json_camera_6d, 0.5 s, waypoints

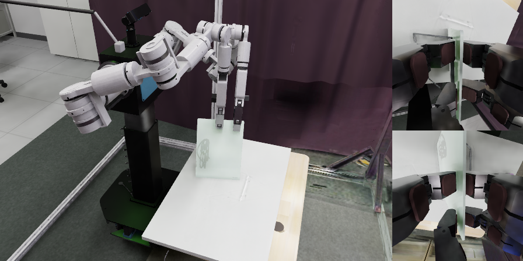R 109 -17 1583, -2 80 59, 14 -59 80, 14. L 187 2 1574, -8 99 15, -12 14 -98, 13. Camera 1131, 0 -83 -56
{"right": {"position": [0.109, -0.017, 1.583], "rotation": [-0.990, -0.095, 0.103, 0.139, -0.587, 0.797], "gripper": 0.014}, "left": {"position": [0.187, 0.002, 1.574], "rotation": [0.990, 0.094, -0.104, -0.117, 0.140, -0.983], "gripper": 0.013}}

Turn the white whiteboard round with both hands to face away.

{"right": {"position": [0.114, -0.005, 1.567], "rotation": [-0.985, 0.086, -0.151, -0.173, -0.578, 0.797], "gripper": 0.013}, "left": {"position": [0.190, -0.002, 1.579], "rotation": [0.972, 0.066, 0.227, 0.203, 0.258, -0.945], "gripper": 0.013}}
